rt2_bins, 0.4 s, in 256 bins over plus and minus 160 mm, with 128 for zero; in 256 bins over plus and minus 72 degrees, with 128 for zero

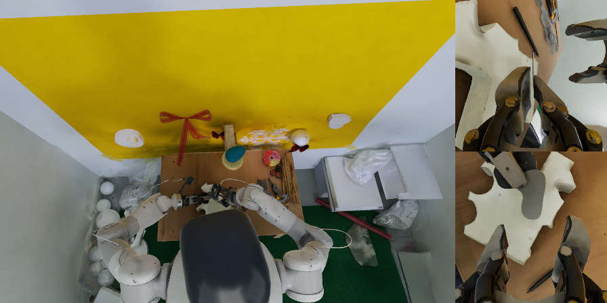R 356 17 123, 22 61 -76, 94 -34 0, 45. L 363 83 88, 17 -92 -34, -23 -37 90, 1. Camera 35 -28 1402, 41 0 -91, -4 -100 -2

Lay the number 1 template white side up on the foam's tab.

0 123 115 144 128 128 128 161 128 128 128 152 63 94 255
